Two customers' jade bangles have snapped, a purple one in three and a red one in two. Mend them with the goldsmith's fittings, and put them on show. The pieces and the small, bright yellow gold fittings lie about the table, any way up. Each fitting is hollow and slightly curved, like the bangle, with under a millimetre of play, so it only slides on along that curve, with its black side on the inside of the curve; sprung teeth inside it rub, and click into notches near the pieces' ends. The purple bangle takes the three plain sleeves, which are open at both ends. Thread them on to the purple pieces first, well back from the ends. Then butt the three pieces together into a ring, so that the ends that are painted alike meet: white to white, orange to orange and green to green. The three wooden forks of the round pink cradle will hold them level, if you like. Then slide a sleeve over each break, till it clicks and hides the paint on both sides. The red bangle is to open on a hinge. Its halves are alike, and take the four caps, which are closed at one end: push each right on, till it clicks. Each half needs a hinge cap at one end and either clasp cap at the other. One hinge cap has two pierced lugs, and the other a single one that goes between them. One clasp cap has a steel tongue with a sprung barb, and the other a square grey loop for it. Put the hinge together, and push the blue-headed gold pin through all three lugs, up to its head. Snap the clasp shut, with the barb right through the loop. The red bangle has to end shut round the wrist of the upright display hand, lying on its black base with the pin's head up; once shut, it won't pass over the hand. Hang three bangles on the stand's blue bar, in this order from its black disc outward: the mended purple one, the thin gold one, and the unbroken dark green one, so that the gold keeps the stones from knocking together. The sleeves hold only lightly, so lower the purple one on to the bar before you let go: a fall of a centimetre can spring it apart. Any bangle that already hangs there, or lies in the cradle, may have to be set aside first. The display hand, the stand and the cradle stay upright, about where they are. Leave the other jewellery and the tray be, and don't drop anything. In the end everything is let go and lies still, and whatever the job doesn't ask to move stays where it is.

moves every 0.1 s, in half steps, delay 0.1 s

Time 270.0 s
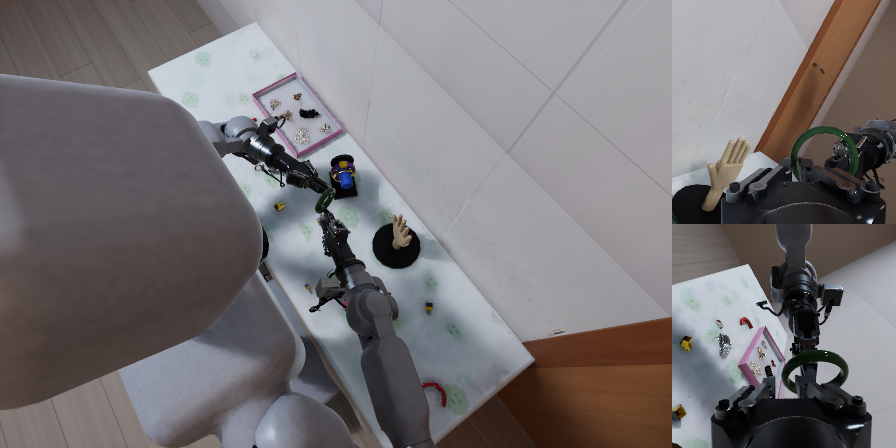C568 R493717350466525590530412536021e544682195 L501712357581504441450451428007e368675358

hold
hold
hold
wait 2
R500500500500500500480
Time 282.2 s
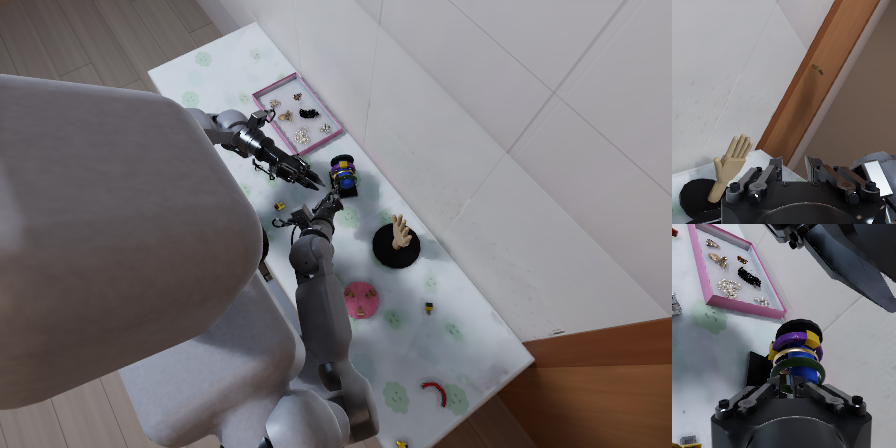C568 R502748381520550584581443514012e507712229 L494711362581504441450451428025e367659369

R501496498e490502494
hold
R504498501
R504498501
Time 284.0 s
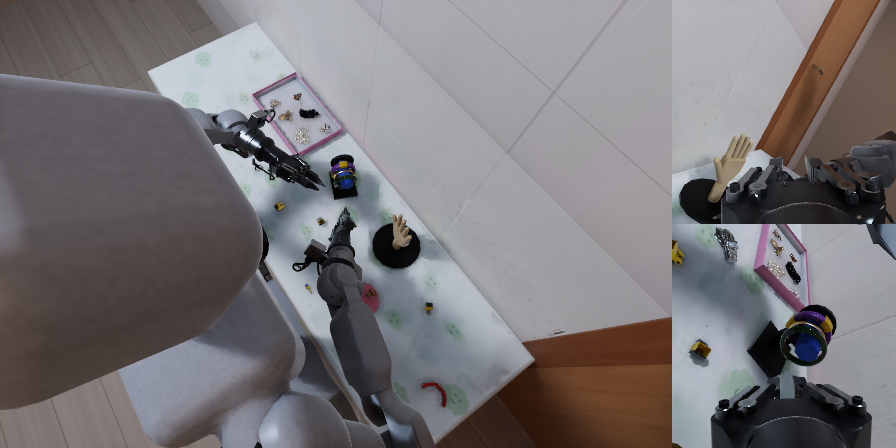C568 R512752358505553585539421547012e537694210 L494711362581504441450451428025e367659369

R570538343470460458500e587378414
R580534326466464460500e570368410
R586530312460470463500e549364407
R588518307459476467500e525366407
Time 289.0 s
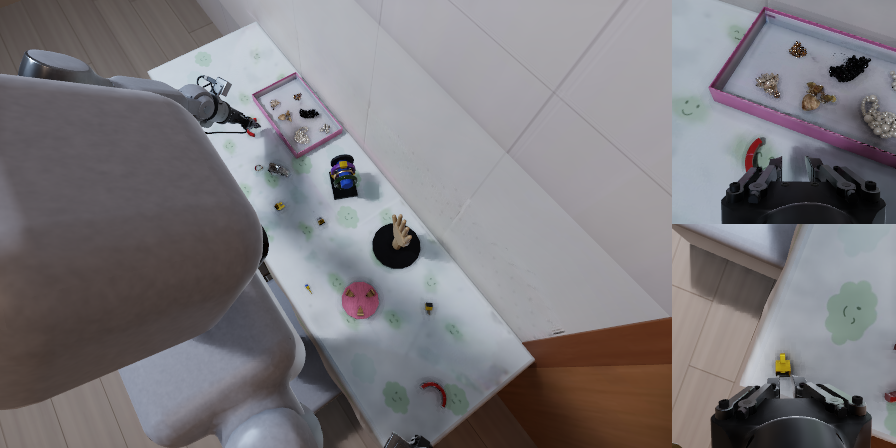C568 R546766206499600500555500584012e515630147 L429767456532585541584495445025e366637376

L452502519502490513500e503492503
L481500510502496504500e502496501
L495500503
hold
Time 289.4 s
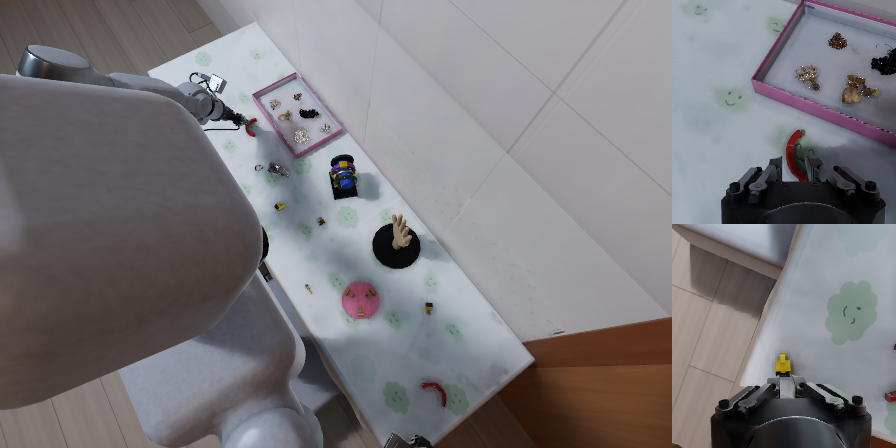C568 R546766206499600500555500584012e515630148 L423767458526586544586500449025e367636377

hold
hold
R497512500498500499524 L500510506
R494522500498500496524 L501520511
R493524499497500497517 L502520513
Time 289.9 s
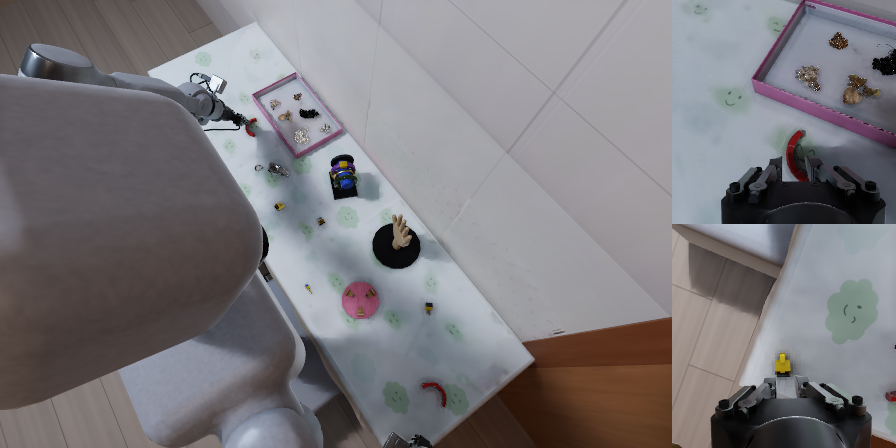C568 R546768207501600500555500583031e518630148 L423769459526586544586500449025e368637377

R494520498498500499505 L502516513
R499516502 L503514508
R496510499 L502510504
R500508500 L502508504
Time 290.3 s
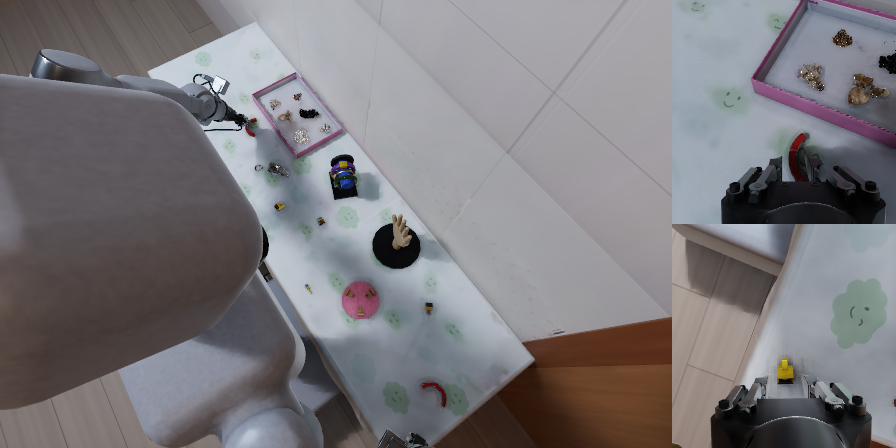C568 R545772206502600499555500583036e523629151 L424772461526586544586500449025e369640378

R500510500 L502510504
R500512500 L500512503
R498512499 L502510504
R500512500 L502510504
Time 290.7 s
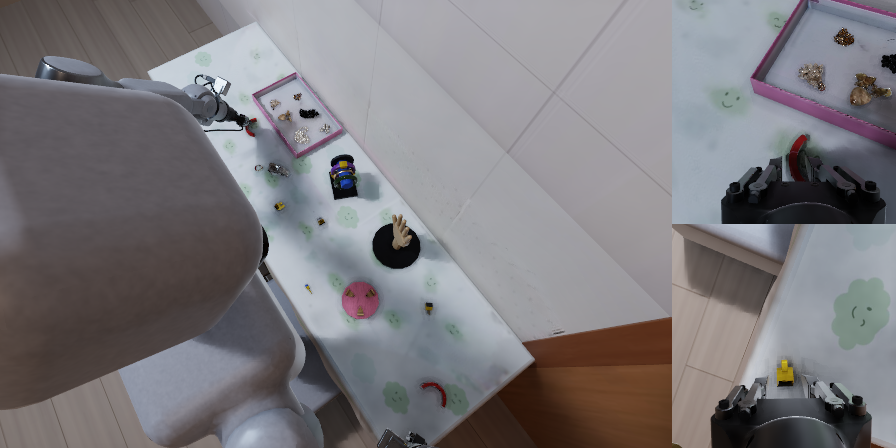C568 R546774206502600499555500583036e526629152 L424773462526586544586500449025e369643377

R500508500 L500508503
L498504499
hold
hold
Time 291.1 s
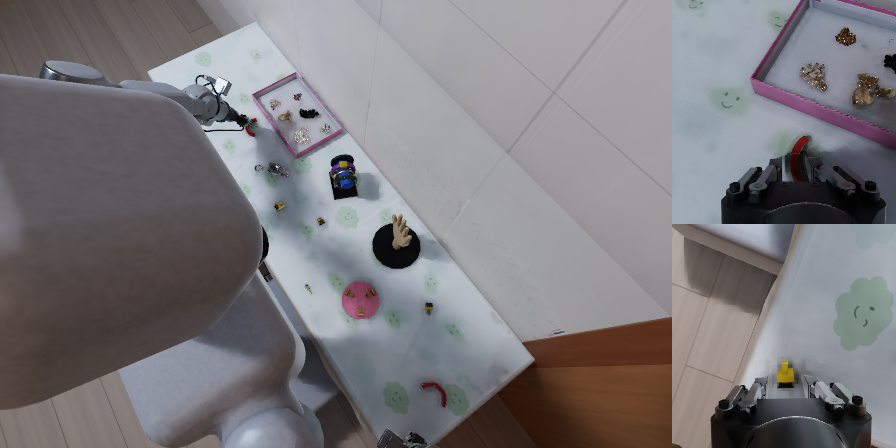C568 R546775206502600499555500583036e528628153 L424774462526586544586500449025e369645377

hold
hold
R500500500500500500465 L503500500500500500475
R500500500500500500465 L503500500500500500475
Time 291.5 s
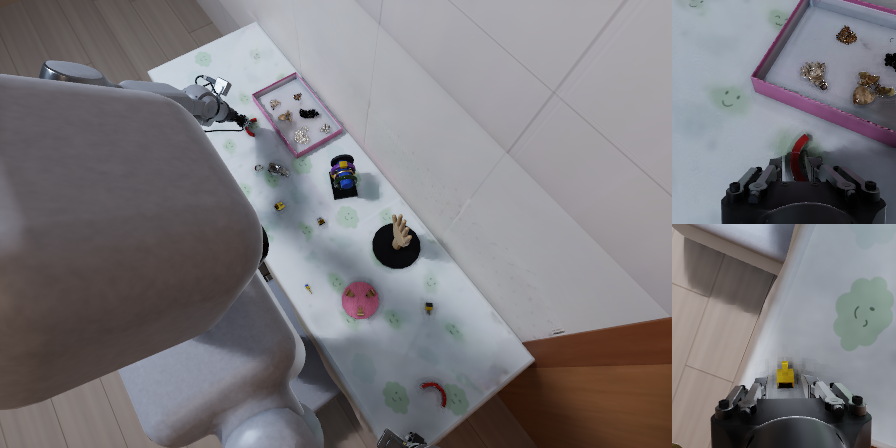C568 R546775206502600499555500583025e528628154 L424774462526586544586500449016e369645377

R500500500500500500476 L502500501500500500485
R500500500500500500483 L500502500500500500491
R500500500500500500483 L498502499500500500491
R500500500500500500483 L498502499500500500491
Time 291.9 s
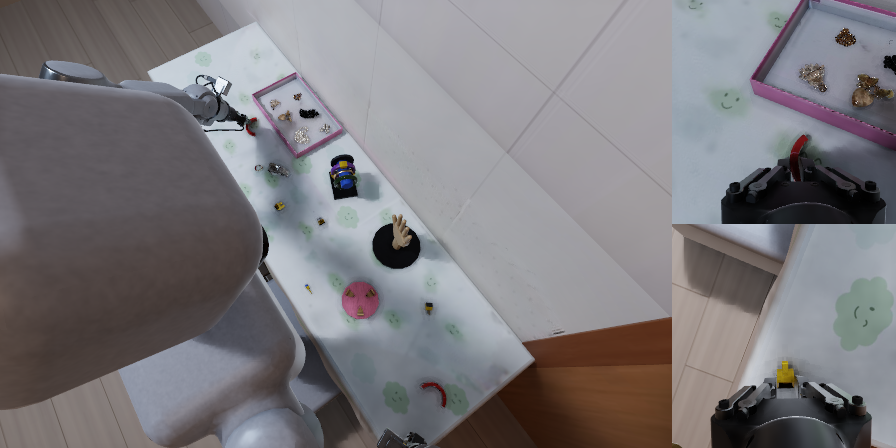C568 R546775206502600499555500583018e525629152 L424774462526586544586500449009e369642378

R500482500 L498470499
R500464500 L498438499
R503446505 L505426497
R503464505 L502450489
R500460506 L494432495e440518438
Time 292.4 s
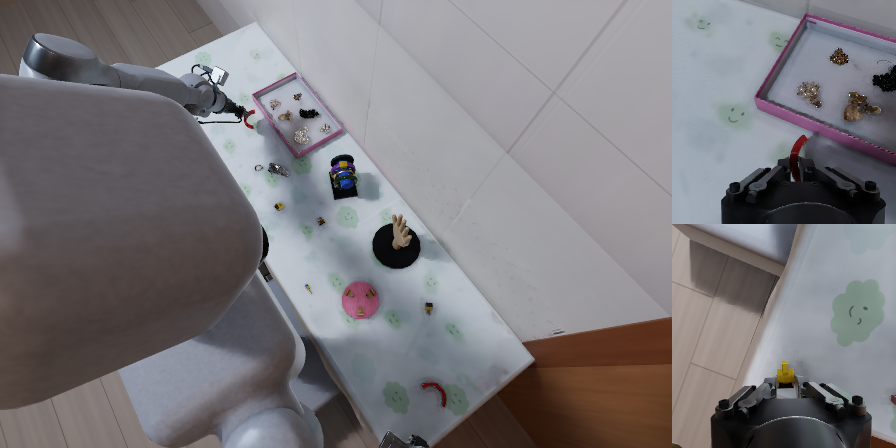C568 R546767206502600499555500583018e515630148 L425762462526586543586500449009e368633378

R499470502 L497448503
R502488504 L509472508
hold
hold
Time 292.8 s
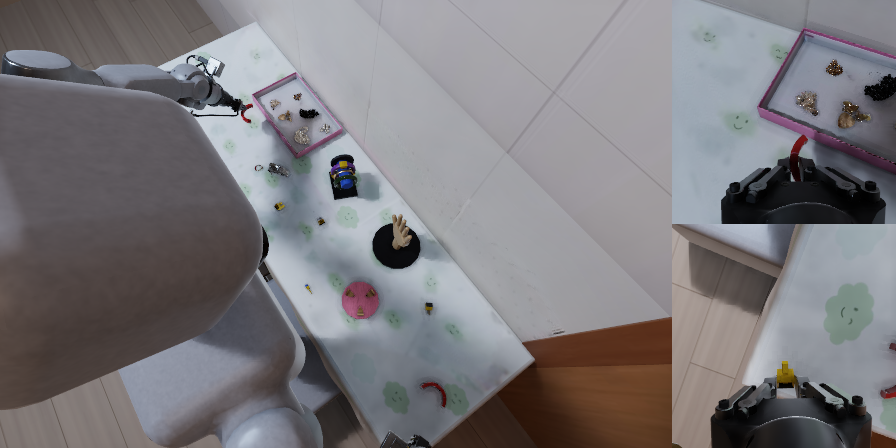C568 R546763207502600499555500583018e511631146 L425756462526586544586500449009e362635372

hold
L507504492498498496491e498502499
L529510472496494486491e494510492
L560520440494486474491e487522481
L587528409489478464491e482534471
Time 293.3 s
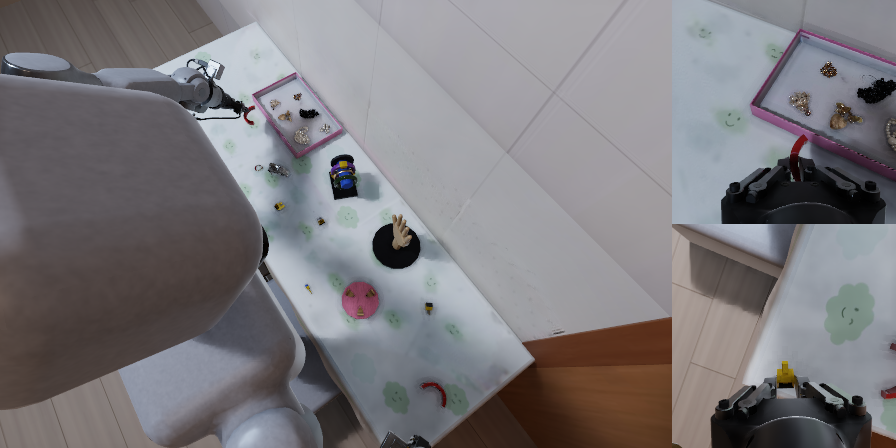C568 R546763206502600499555500583018e511631146 L430757458532584544588490454009e361638370

L611530381482472453491e480546465
L629526360476464448491e482556460
L636522343469458447491e487566460
L646514325461456448491e493572459
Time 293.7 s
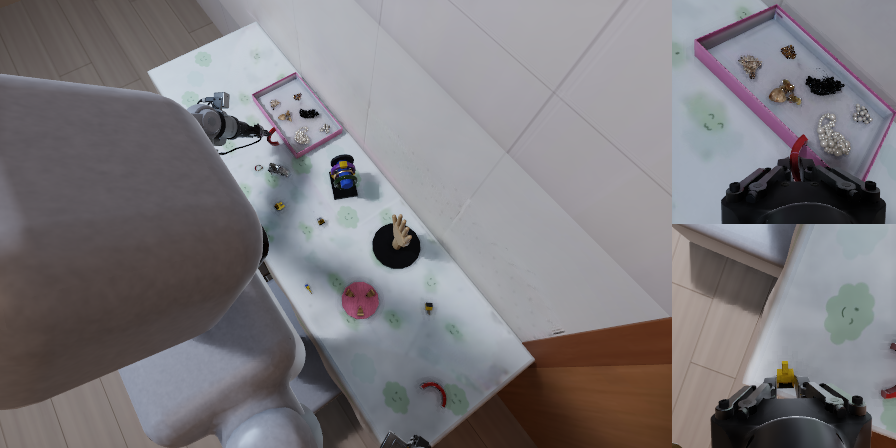C568 R546763206502600499555500583018e511631146 L453762432549576544587453484009e358648363

L645506314454456452492e502578462
L642496306447458460492e509578465
L633486303445464466491e516576469
L620476313447472473492e519568475
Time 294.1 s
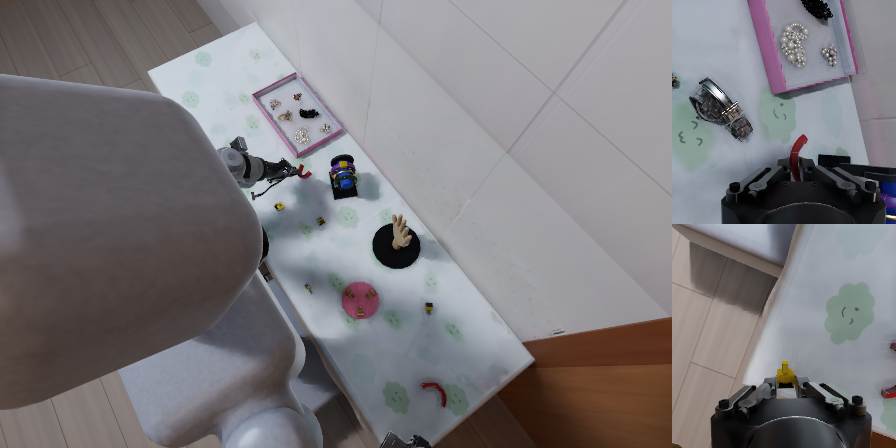C568 R546763206502600499555500583018e511631146 L480763395557574534567433532009e358662355

L597472333452480479491e521558479
L574470368463488484492e517542486
L545478417478494492492e512526492
L519490466491498498492e505512497
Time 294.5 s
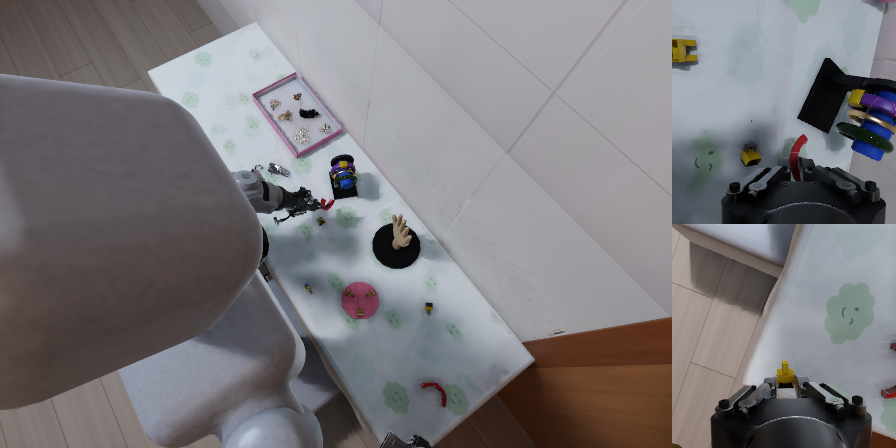C568 R546763206502600499555500583018e511631146 L494759368562576521556439556009e361671352

L507496492
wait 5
R500500503e504498501
R499500513503498503490e516494506
R499500531508496507490e531490511
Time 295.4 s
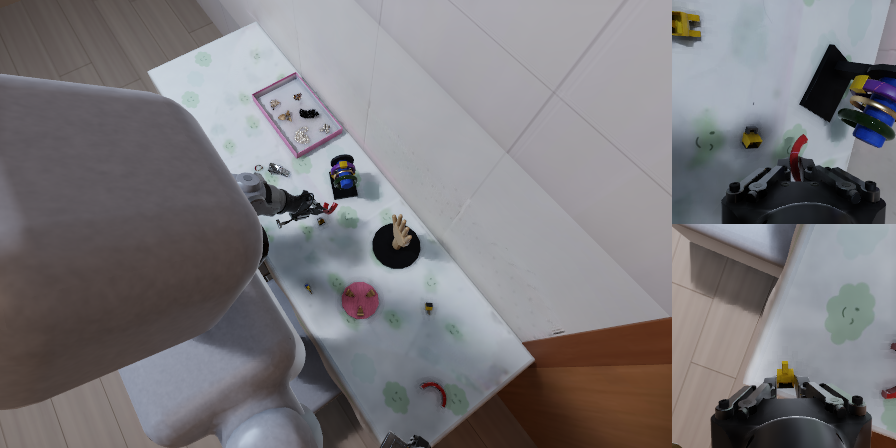C568 R545763207501600500555500584018e513630147 L495758367562576520555439557009e362673352

R499502547512496508490e545488515
R497504564518496510490e557486523
R493504581521496513490e569486531
R490502600524498515490e577490540
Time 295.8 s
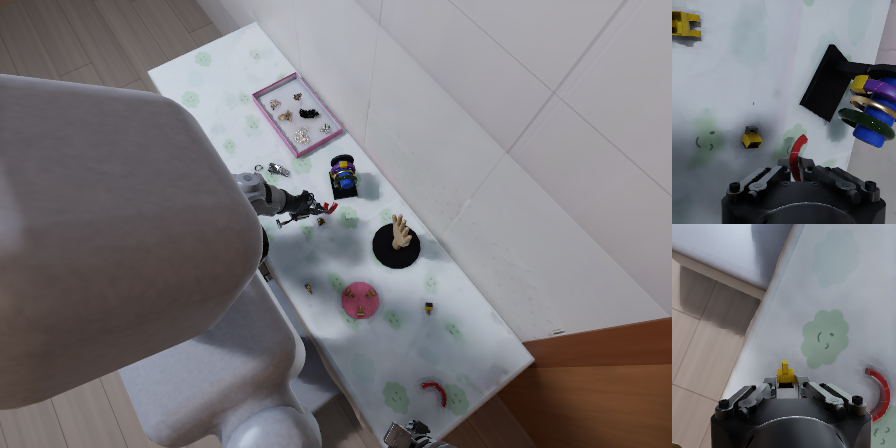C568 R544764221493599513553493585018e524628152 L495758367562576520555439557009e362673352

R482498622530498518490e584496549
R475496639533502520490e586504559
R464492657534506524490e589516569
R454486675537508527490e588528579
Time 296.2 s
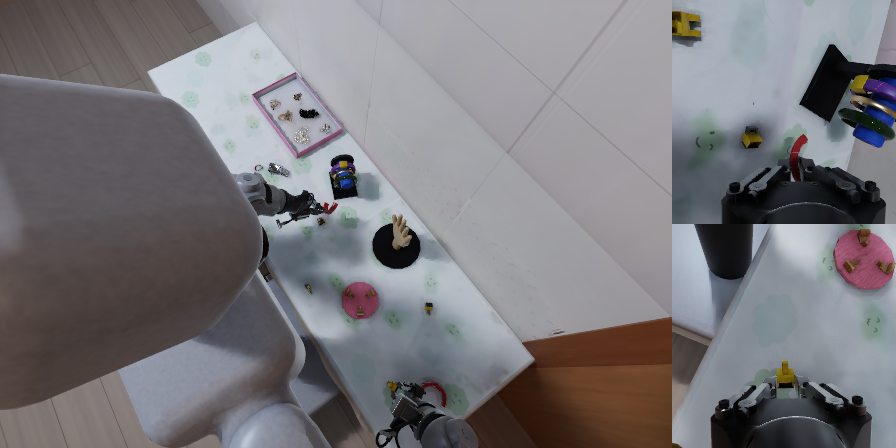C568 R538762251478590537557481580018e541630164 L495758367562576520555439557009e362673352

R450478689540512530490e583542588
R442470698541518535490e575554594
R439464704540524537490e564568598
R439458704537530540490e550578601
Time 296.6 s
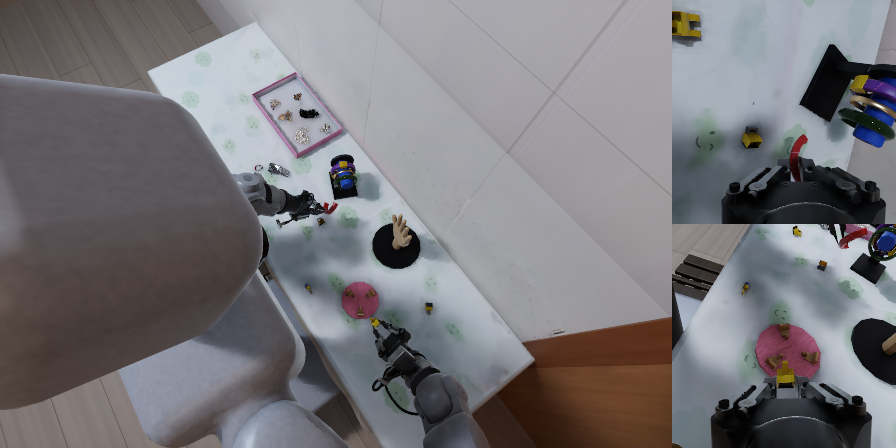C568 R526755294465567566573475564018e556640182 L495758367562576520555439557009e362673352

R440452697536536544490e536588602
R448450688532540546490e521594601
R456456673525542548490e506598597
R463462659521544550490e490598594
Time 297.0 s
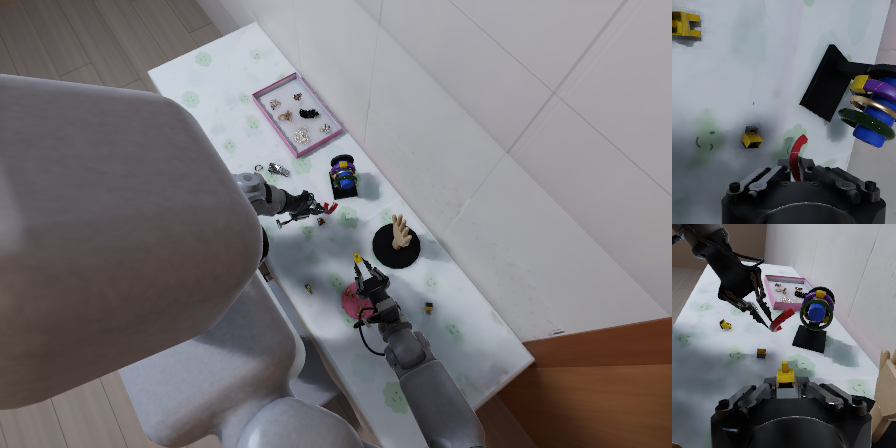C568 R515744335471537588594492534018e561658203 L495758367562576520555439557009e362673352

R469474640516544548490e478596589
R473486620509544548490e467590580
R477496599502542547490e460582571
R479506580499538544490e456574563
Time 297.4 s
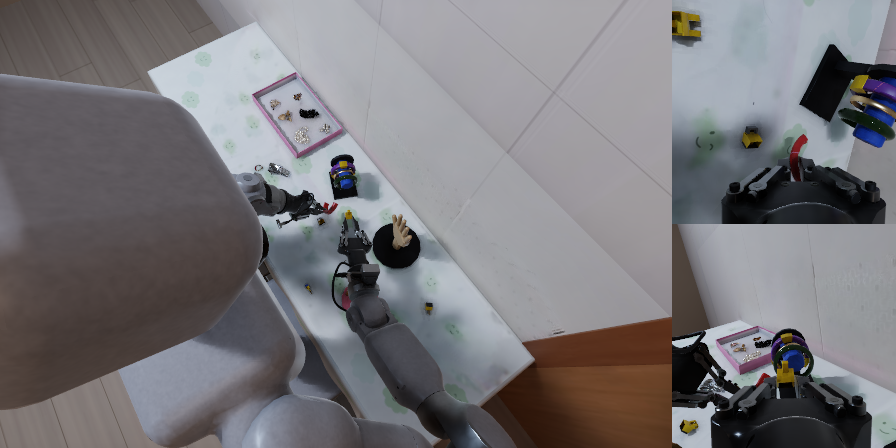C568 R509740361491523597597526503018e556676220 L495758367562576520555439557009e362673352

R479512564497534540490e456564554
R479518548494530534490e458552546
R483518535495524527490e464540535
R485516524496516520490e473528525
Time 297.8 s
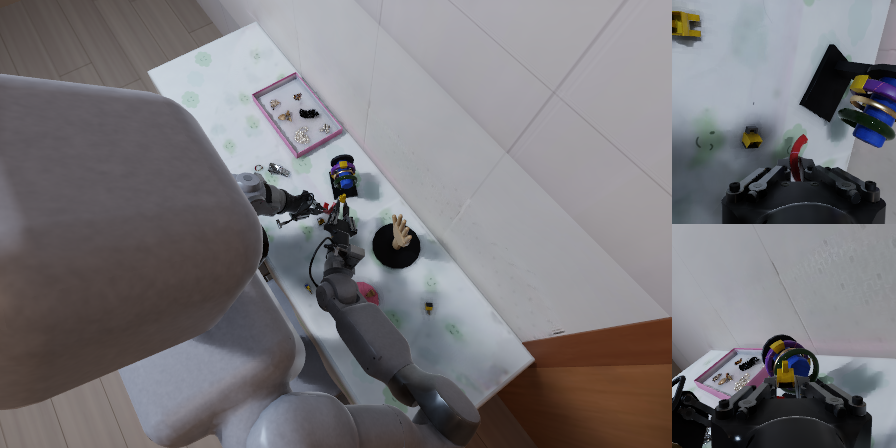C568 R505742371507525596585549481018e549687229 L495758367562576520555439557009e362673352

R492512512498508511490e484516512
R498504506e493506505
hold
hold
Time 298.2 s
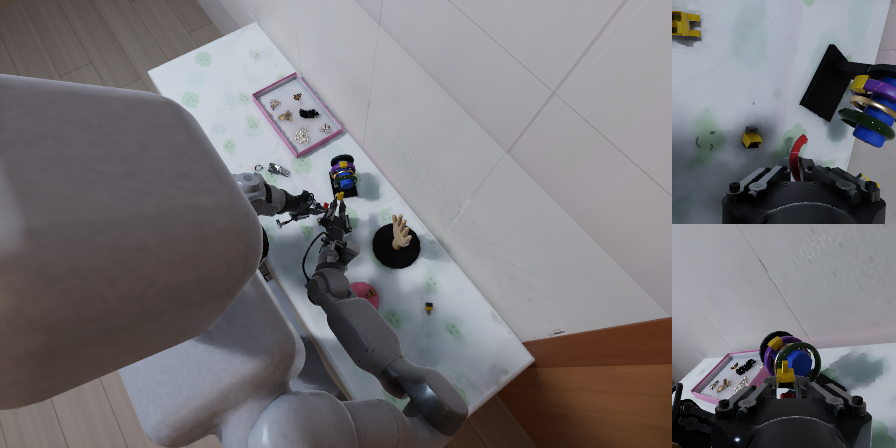C568 R504744373509527596582553478018e546690232 L495758367562576520555439557009e362673351

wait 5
R506498508 L496504486498500499492
R511494518498500499490 L494510474497500497492
R516496509492500491490 L502512467494502492492
R522500496488502484490 L513510469491502487492e490518457
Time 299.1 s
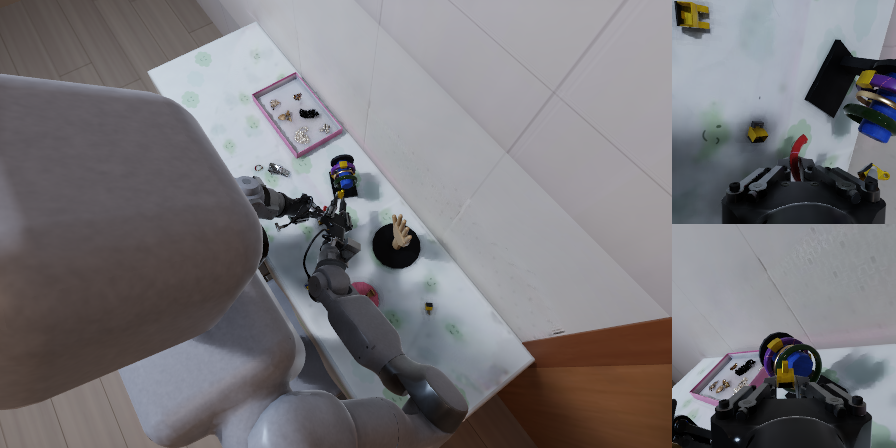C568 R506744375510529595583551476018e547689233 L496759363565574518553439558009e361674348

R517502486486500483490 L515514476488500487492e494524449
R514506481485498484490 L516512482486498485492
R516506479486498483490 L517510486488498484492
R516506479486500483490 L517512483488498487492
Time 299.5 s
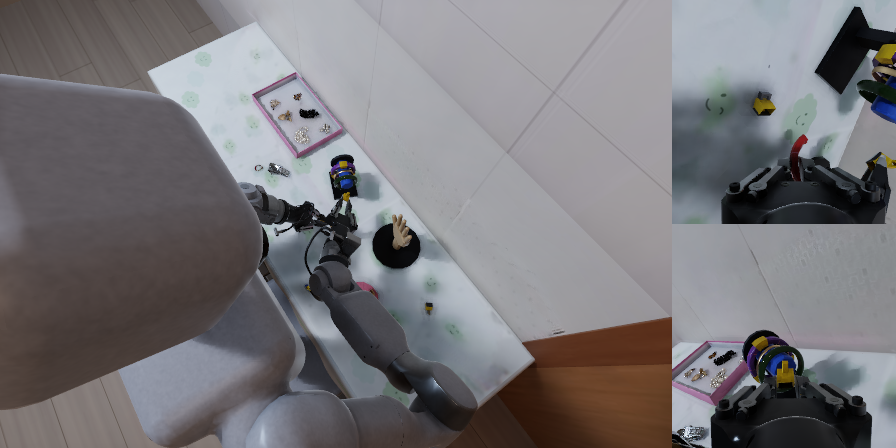C568 R510745372514538591588537471018e550686234 L500760357574567510546439564009e361678340

R514508478486500483490 L517514480488498487492e504528453
R514506481486498483490 L521512479488498484492e506532447
R516508479485500484490 L517514483486498485492
R517506480486500483490 L516512485488498487492
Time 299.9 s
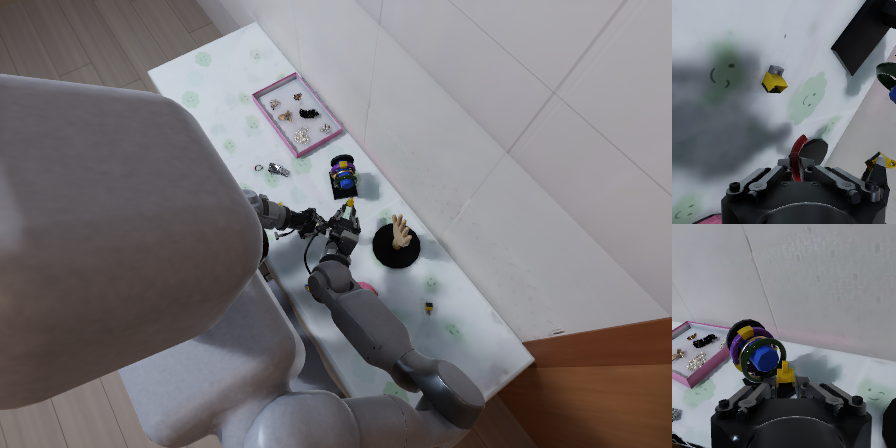C568 R514747367520546587592523467018e552683235 L505761351581559504539441570009e362683333

R508502488492498491490 L509510492494498492492e507520464
R504502490495498493490 L509510489492500493492e508522457
R505504485494500492490 L511508494492500491492
R504506483494500492490 L510508495494498492492
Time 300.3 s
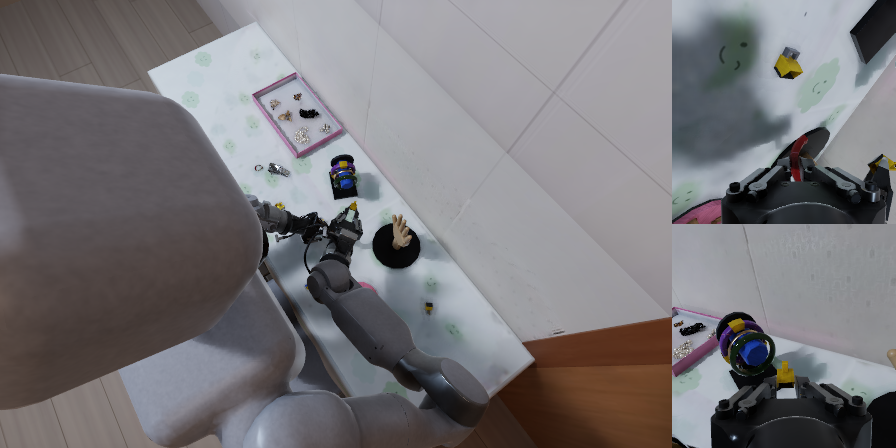C568 R516748365523549584593515466018e553682236 L508762348585552500535442573009e363687327

R501502490497498495490 L504508498
R501502490 L504504501497500497492e509514471
R501502490 L505502510e511516469
R499504489 L504502520
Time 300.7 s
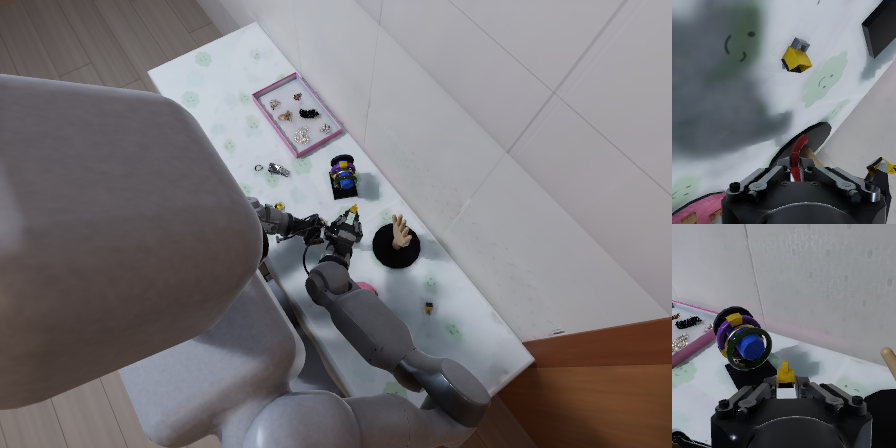C568 R516748363524549584593512466018e554681235 L510763347586550499534443575009e365689324

R498502487 L504502517
R496504486 L504502514498498499492
R496504489 L502502513e510514477
R498504493 L499504510e508512475
